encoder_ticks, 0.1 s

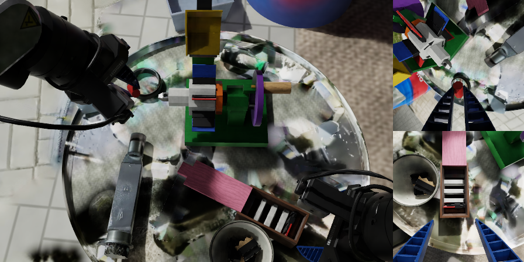R joints -67 -88 76 -139 107 -47 97, 277 -153 79, 17 37 -91, 90 -43 0, 72. L joints -82 66 -75 -77 -65 -58 26, 498 161 135, 17 -46 -87, -63 63 -45, 14. Camera 126 34 797, 41 1 -91, 3 -100 0
1290,1043,2915,469,3268,1517,3156,72,1118,2799,1194,1172,1312,1394,2344,14

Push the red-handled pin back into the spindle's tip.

1290,1043,2915,469,3268,1517,3156,72,1182,2817,1242,1174,1396,1433,2385,0
